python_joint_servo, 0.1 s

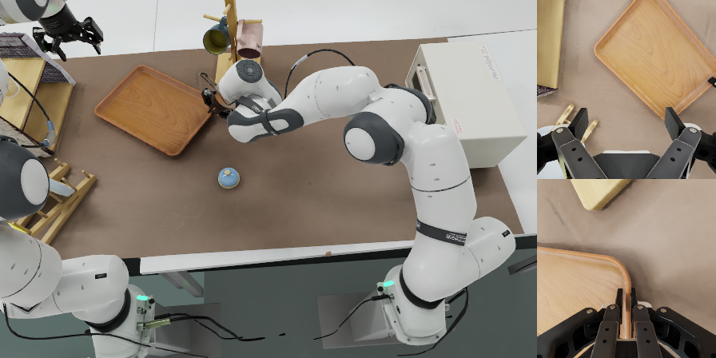R joints 23 47 21 -88 -20 162 88, 605 144 26, 32 41 -85, -50 -70 -52, 11. L joints 0 -1 -4 -99 0 103 -8, 583 442 325, 8 0 -100, 16 -99 1, 88. Camera -183 -15 1042, 45 -1 -89, -7 -100 -2
right.servo_j([0.393, 0.815, 0.369, -1.536, -0.353, 2.824, 1.537])
right.gripper.move(0.011)
left.servo_j([0.000, -0.016, -0.074, -1.723, -0.008, 1.806, -0.135])
left.gripper.move(0.088)

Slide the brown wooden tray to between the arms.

right.servo_j([0.213, 0.774, 0.520, -1.648, -0.320, 2.799, 1.318])
right.gripper.move(0.000)
